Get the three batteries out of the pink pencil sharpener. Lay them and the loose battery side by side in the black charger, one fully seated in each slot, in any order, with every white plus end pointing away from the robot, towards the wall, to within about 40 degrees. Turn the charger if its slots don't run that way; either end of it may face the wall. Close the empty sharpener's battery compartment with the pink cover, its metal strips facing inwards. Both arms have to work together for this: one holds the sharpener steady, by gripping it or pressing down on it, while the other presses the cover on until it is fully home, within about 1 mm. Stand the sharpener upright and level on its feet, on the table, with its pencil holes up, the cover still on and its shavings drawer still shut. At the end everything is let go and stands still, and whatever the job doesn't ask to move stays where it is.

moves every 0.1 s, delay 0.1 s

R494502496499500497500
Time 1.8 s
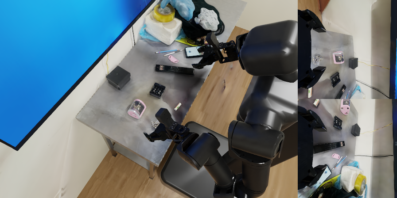C560 R558734446425560529537501593108e665725405 L499733348436557551562499579108e590726276

R488505491497501494500
R473506481494501490500
R475503484495500491500
R469509480493501483500e437499561
R453514470489503473493e430469617
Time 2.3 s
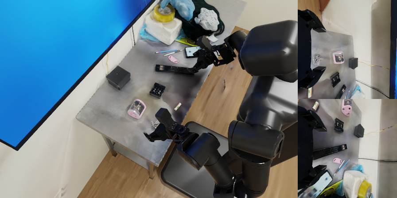C560 R551739440433569527539501592108e649726415 L499733348436557551562499579108e590726276

R437519456485503464493e406426658
R437533452483505451491e376399652
R449554464486509437495e355380616
R460563486492513433495e355390563
R460560504499516435500e361401516
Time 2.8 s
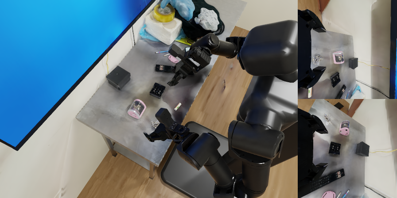C560 R522742407456590494529520594098e618710443 L499733348436557551562499579108e590726276

R464540520505515451500e391420493
R468518517506511469500e421439481
R479503514505506487500e459465486
R491498507503502497500
hold
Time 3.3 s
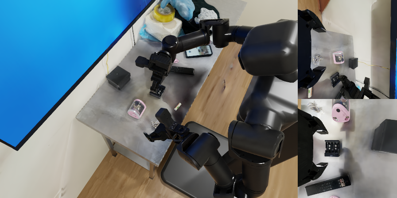C560 R512752411500600500546500589096e586688444 L499733348436557551562499579108e590726276

hold
hold
hold
R500507500
R499514501
R499522501
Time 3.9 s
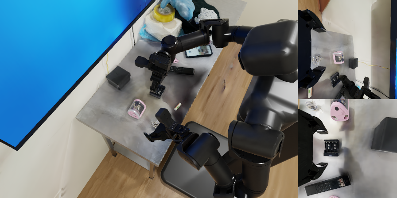C560 R511754412500600500546500589096e585688444 L499733348436557551562499579108e590726276

R500527500e496496498
R501525500e496494500
R501518504
R500509502
R500503500
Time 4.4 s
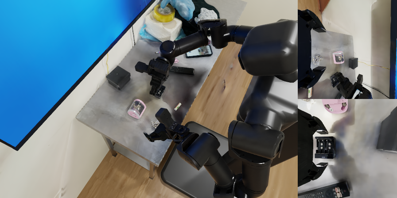C560 R511764412500600500546500589096e583687442 L499733348436557551562499579108e590726276

hold
hold
R500501499500501500472
R500501499500501500472
R501501499500500500480
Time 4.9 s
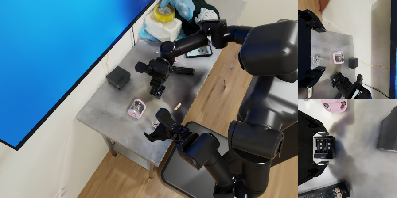C560 R511764412500600500546500589083e583687442 L499733348436557551562499579108e590726276

R501500500500500500493
R500500500500500500493
R500500500500500500493
R500492501
R500484501500501500490
R499485500500512501490
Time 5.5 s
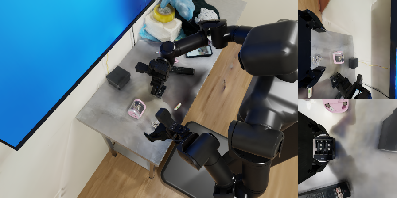C560 R512762412501600501547499589076e585688443 L499733348436557551562499579108e590726276

R500490501500523501490
R505497499499529500490e514503514
R506499498499532501490e513502512
R506499501500532501490
R506500500499533500490
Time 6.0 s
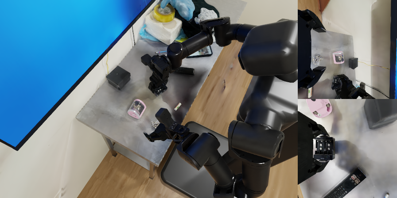C560 R512759413499600501586500552076e589690447 L499733348436557551562499579108e590726276

R505501499499533500490
R505500498499533500490e499505495
R505499496499533500490e495502493
R504499499501533500490
R503499498500533500490
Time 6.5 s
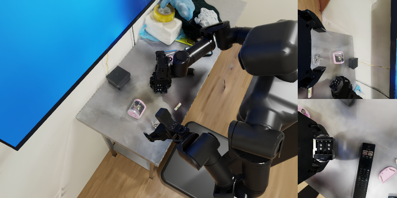C560 R515760414500600501600500496076e591694445 L499733348436557551562499579108e590726276

R504500497499533500490
R502505498499524500490e490499489
R501511498500514500490e492498493
R500511501501506500490
R499510500
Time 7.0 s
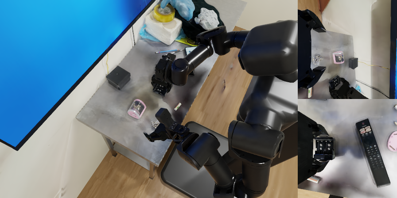C560 R516763413500600500589500455076e587696439 L499733348436557551562499579108e590726276

R500506499500500500515
R500501499500500500515e498496502
R500500499500500500512e498495502
R499498501
hold
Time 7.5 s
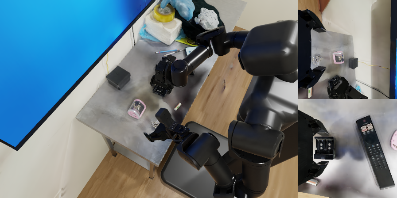C560 R516765413500600500589500455090e586696439 L499733348436557551562499579108e589726276

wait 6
R500492500 L499501503497500496500
R500483500 L498502506493500491500
R499466500 L495498516496501494500
R499474501e493477511 L490499504488498487500e408488493
R496468501e492471512 L488499507481498477500e370456467
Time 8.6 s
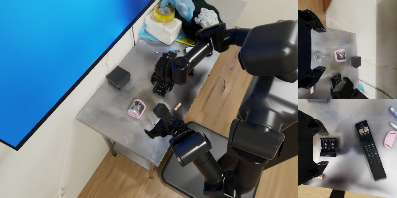C560 R516755413500600500589500454090e586690443 L500735353442566548562498578108e572725278

R503472503502488502494 L485499511478492467500e344419453
R503478504504476504494 L482505507473483456500e331387458
R512492507506463503484 L476519492474465448500e354382469
R514496507507454505487 L466530473474447444500e388391482
R516498509508452505481e528474535 L459535464478434447496e424413494
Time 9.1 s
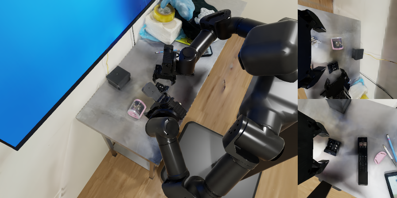C560 R519747414494600505600506495079e589680452 L501729372465581547558480579108e538711273

R517498508508451505487e527470530 L460532468484428453500e450438504
R516496509508451505481 L464525479490427458494e465459514
R516496511508452505486 L469520490495429463500e474475523
R515497510508452505481 L474515500498432467500e480488530
R515497510509452505487 L479511508501436470500e486498536
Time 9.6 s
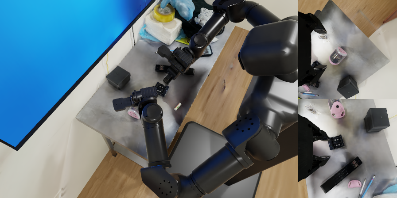C560 R528746416477597505555509583049e604667466 L488738368497598518456483588102e519692278

R514497510509455505482 L482510513503446475500e491504536
R512497510508458504488e512490506 L485509515503456480500e495506533
R508497508506470503489e509498504 L488510512502478490500
R504498504503482502494 L490511510501492497500
R502499501501492501500 L495508504
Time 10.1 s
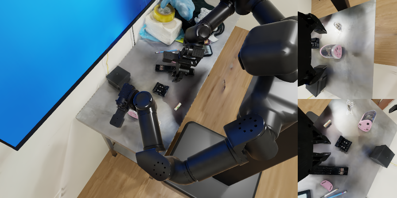C560 R534745420469595498493500600028e609661470 L481743374512596524411500545102e516694290

L499503501
hold
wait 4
L500506502
L499512503
L501524506
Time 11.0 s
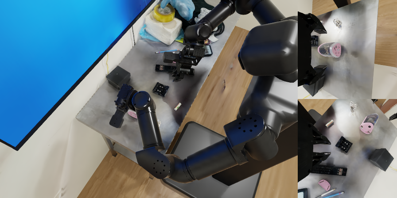C560 R534745420469595498492500600028e609660470 L480746375512596525410500544102e516695292

L503534508
L506535508500501499495
L506531507500501499495
L504522505500500500491
L504516503499500500494
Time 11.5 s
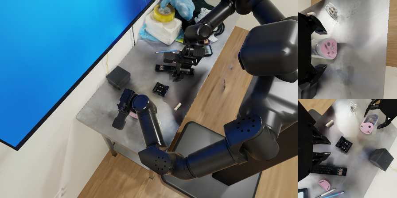C560 R534745420469595498492500600028e609660470 L481761378512596525411500545096e519700296

L502508502
L501503501
hold
hold
hold
L500500501500500500470
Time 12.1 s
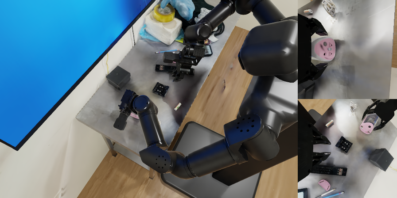C560 R534745420469595498492500600028e609660470 L482763379512596524411500545093e520701297

L501500501500500500470
L501500500500500500478
L500499500500500500487
L500499500500500500487
L500500500500500500487
L501493500500503500490
L502487500500505500490
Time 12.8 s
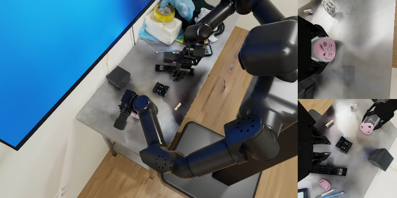C560 R534745420469595498492500600028e609660470 L482763379513596524411500546077e519701297

L505489501500516501490
L510495501499526502490
L512499498498530502490
L512500498498532502490
L511500498499532501490
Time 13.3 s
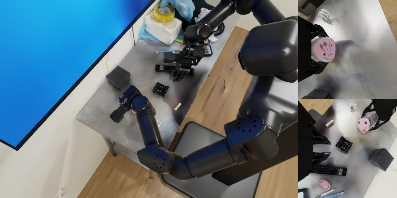C560 R534745420469595498492500600028e609660470 L488760379519597516436499577077e517697295

L510499498499530501490
L506497499495519509490
L504495501493509517490
L509491504492505523490e493488502
L508491503490502528490e492487509
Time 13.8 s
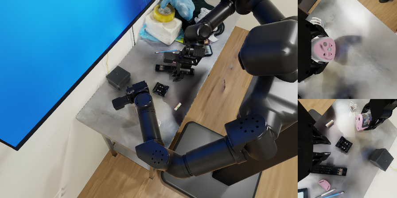C560 R534745420469595498492500600028e609660470 L491759378505600501467500594077e515693298

L510490504489502531490
L514492505489502530490
L511494503491503524490
L503494500492503519490
L500497498496501510490
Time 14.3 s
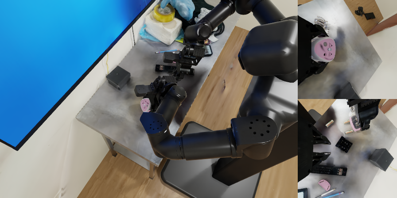C560 R534745420469595498492500600028e609660470 L496755380458590487468499595077e509681310

L499499498498501503490
L493496496
L487491495
L480483494e493475495
L478479495e492469494
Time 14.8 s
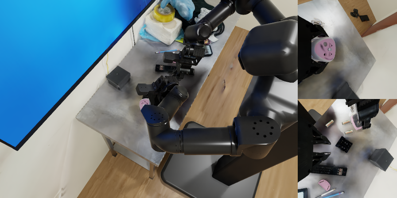C560 R534745420469595498492500600028e609660470 L493753378454587484469501595077e508675313

L475477492503498500490
L477481488505496496490
L485488482512489487490
L491493479518483479490e501500447
L494497475521480476490e507509441
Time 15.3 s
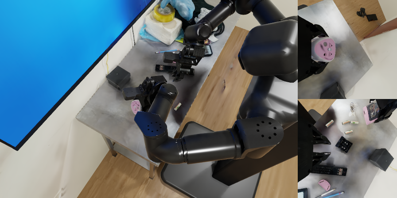C560 R534745420469595498492500600028e609660470 L485746370473596492455495589077e507669297

L493496475522479476490
L494497474521479475490
L492497473521479476490
L492498474521479476490
L494500471522478474490e545566471
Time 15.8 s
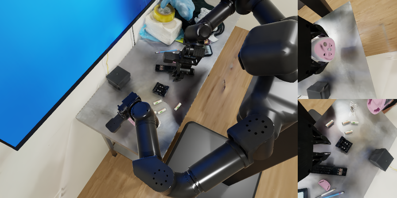C560 R534745420469595498492500600028e609660470 L483744360512596524426492566077e515680273

L494502472518481478490e541557482
L494503475514484483490e534545490
L495504483507490490490e520524495
L498501494502497497490
hold
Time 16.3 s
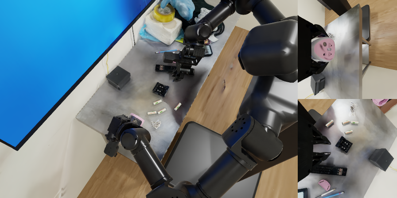C560 R534745420469595498492500600028e609660470 L481745352526586544413501550077e527697267

hold
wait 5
R501502495500496499500
R502503490501492498500
R503506477503483495500
R505509467504476493500
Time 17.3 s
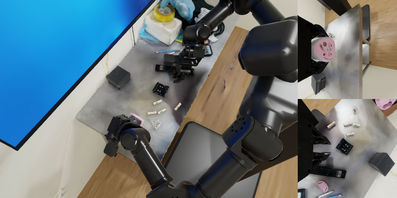C560 R535746415473596495479499598028e603660466 L481745352526586544414500550077e527697267

R507511454505468491500
R508514447506462489500
R506513451506466491500e451507457
R505511459505472493500e462509460
R504509469502484495500
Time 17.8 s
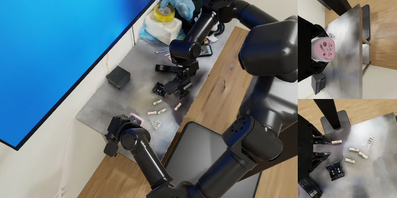C560 R538752394492599494431498572028e583659453 L481745352526586544414500550077e527697267

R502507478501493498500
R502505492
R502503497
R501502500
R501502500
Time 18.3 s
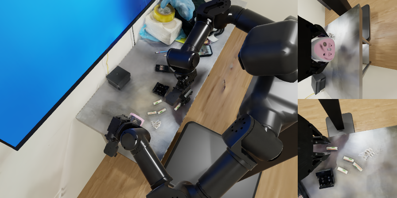C560 R539754387495600495423500564028e577661445 L481745352526586544414500550077e527697267

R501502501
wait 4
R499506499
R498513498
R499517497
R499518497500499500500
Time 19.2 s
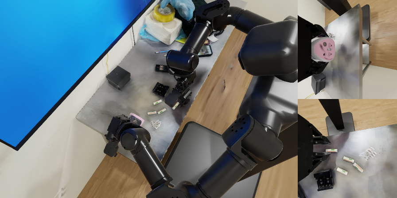C560 R539758387495600495423500564028e577663444 L481745352526586544414500550077e527697267

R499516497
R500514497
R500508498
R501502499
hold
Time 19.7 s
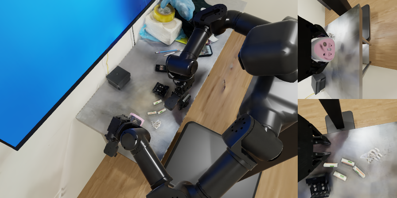C560 R538764386496600495423500564028e576667443 L481745352526586544414500550077e527697267

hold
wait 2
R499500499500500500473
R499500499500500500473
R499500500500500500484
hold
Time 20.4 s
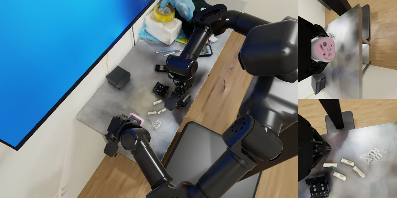C560 R538764386496600495423500564000e576666443 L481745352526586544414500550077e527697267

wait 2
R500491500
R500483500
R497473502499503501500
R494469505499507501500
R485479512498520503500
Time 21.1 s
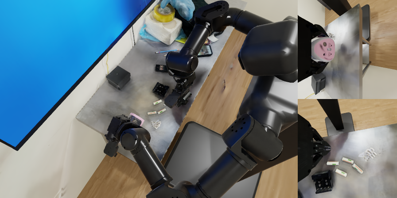C560 R538756386496600494425500566000e577664445 L481745352526586544414500550077e527697267

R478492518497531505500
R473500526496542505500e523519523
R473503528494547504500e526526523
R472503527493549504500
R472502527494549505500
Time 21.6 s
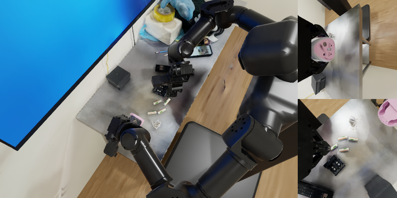C560 R523752399480598497493502600000e587669454 L481745352526586544414500550077e527697267

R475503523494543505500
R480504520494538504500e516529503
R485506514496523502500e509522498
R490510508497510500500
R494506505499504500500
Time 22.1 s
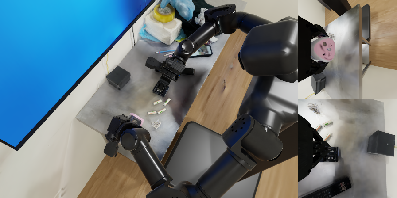C560 R513754408474596502545510589000e593678457 L481745352526586544414500550077e527697267

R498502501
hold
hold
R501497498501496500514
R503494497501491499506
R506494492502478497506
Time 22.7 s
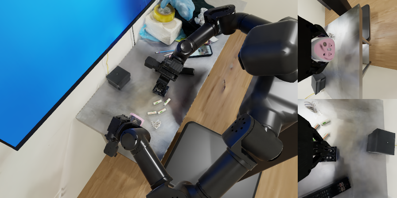C560 R512754408474597502543510590004e592678456 L481745352526586544414500550077e527697267

R510498489504468496500
R511498489506461496508
R513499488506457495508
R512498488506456495513e475488478
R513498487506455495509e477491476
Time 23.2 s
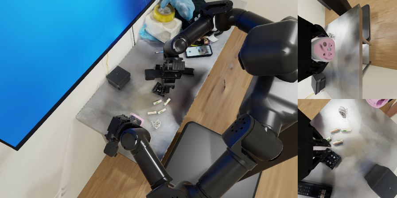C560 R520753401485599494470501595015e583669451 L481745352526586544414500550077e527697267

R511498484505460495511
R511498485505464496507
R510500488504477498505
R511504491503489499500
R507504496501496499500e497492498
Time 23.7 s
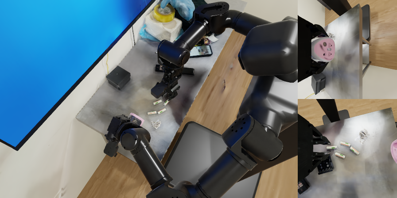C560 R524753394494600494428500569026e576665443 L481745352526586544414500550077e527697267

R503502499e498492499
R500499502
hold
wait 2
R499506499500497500500
R498512498500496500500
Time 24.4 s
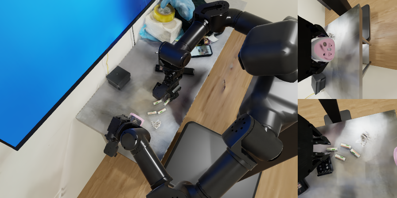C560 R525755393495600495425500566026e575664442 L481745352526586544414500550077e527697267

R498517498500496500500
R499520498500497499500
R500518500
R501515500
R501509500
